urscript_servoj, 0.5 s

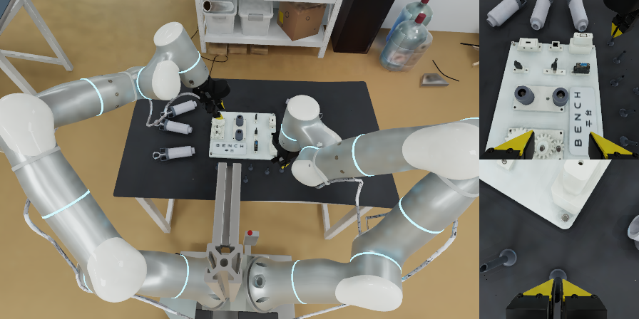R joints 58 -39 -38 141 -34 58 26, 447 -167 49, 0 0 -100, 51 -86 0, 5. L joints -12 -38 7 93 23 35 68, 598 102 190, 0 -39 -92, -100 -1 1, 48. Camera -95 20 1034, 49 0 -87, 4 -100 3
servoj([1.0079, -0.6767, -0.6663, 2.4530, -0.5883, 1.0053, 0.4509]) # right
rq_move(240) # right
servoj([-0.2136, -0.6702, 0.1257, 1.6242, 0.3953, 0.6052, 1.1888]) # left
rq_move(111) # left

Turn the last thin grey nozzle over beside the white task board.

servoj([1.0075, -0.6796, -0.6686, 2.4540, -0.5881, 1.0094, 0.4552]) # right
rq_move(255) # right
servoj([-0.2758, -0.7022, 0.1608, 1.5946, 0.4455, 0.5809, 1.0990]) # left
